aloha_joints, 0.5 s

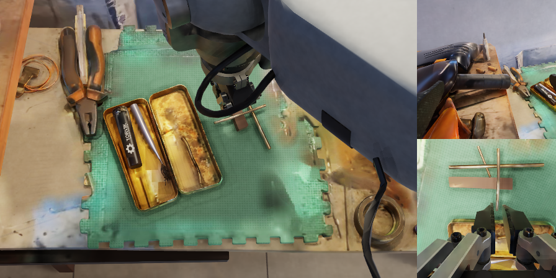R joints 5 79 -55 50 160 21 75, 593 -65 48, 2 -6 -100, -93 -36 0, 13. L joints 102 -64 -28 -127 -19 6 -9, 419 224 221, 96 -11 -27, -12 -99 -2, 100. Camera 297 1 705, 36 -6 -93, -2 -100 6
[1.773, -1.125, -0.485, -2.212, -0.324, 0.109, -0.152, 1.00, 0.079, 1.386, -0.955, 0.868, 2.797, 0.363, 1.317, 0.13]

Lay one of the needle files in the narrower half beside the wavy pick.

[1.773, -1.125, -0.485, -2.212, -0.324, 0.109, -0.152, 1.00, 0.000, 1.414, -0.852, 0.801, 2.683, 0.316, 1.307, 0.12]
